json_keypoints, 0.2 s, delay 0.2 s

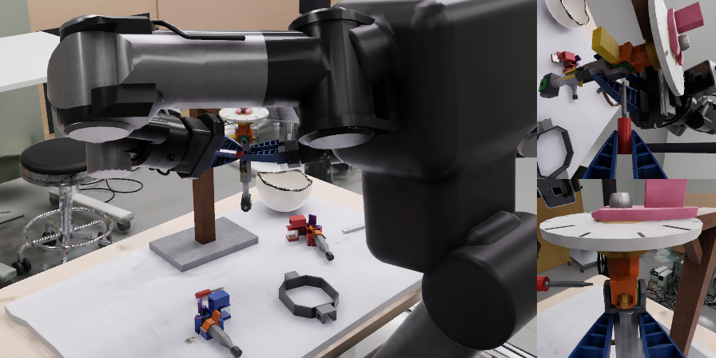R 388 -7 262, 72 67 -15, 68 -73 1, 22. L 336 64 298, 1 -93 -36, -36 -34 87, 12. Camera -554 884 768, 65 -65 -40, -71 -70 0
{"right": {"points": [300.9, -87.8, 279.7, 373.5, 8.3, 261.6, 402.1, -22.4, 262.1]}, "left": {"points": [334.8, 175.9, 341.4, 330.8, 58.6, 311.8, 342.2, 69.4, 284.4]}}

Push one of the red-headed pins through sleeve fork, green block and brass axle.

{"right": {"points": [300.4, -87.4, 283.0, 380.5, 0.8, 265.1, 394.1, -13.8, 265.4]}, "left": {"points": [334.6, 175.8, 341.6, 332.8, 60.5, 306.8, 339.9, 67.4, 289.5]}}
